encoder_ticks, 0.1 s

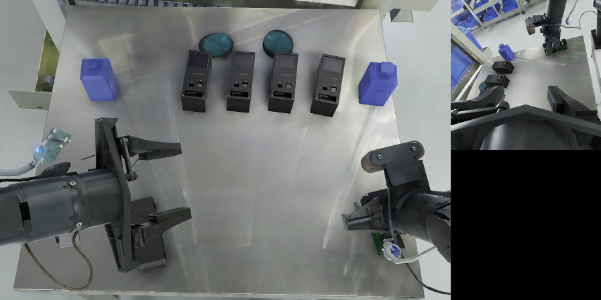R joints 22 67 -24 -5 27 11, 218 -223 26, 41 10 -91, -24 97 0, 34. L joints -27 53 -38 -54 40 -83, 184 73 201, 38 -77 -51, -89 -16 -42, 59. Camera -4 20 712, 41 -1 -91, 1 -100 2
2294,2810,1778,1990,2352,2168,34,1744,2654,1621,1433,2498,1103,59

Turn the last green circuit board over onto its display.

2292,2779,1753,2012,2422,2150,0,1744,2654,1621,1433,2498,1103,60
